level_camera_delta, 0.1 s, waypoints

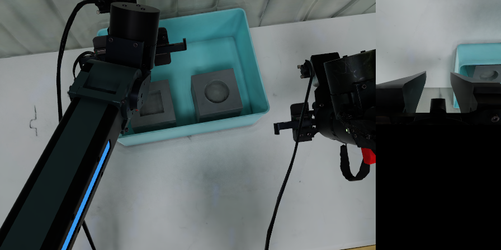R 216 588 185, -3 94 35, -99 1 -13, 38. L -96 568 322, -9 72 69, -99 1 -15, 46. Camera 760, 0 96 28, 100 0 0

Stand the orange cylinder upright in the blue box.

R501500500500500499500 L514518529499497502454
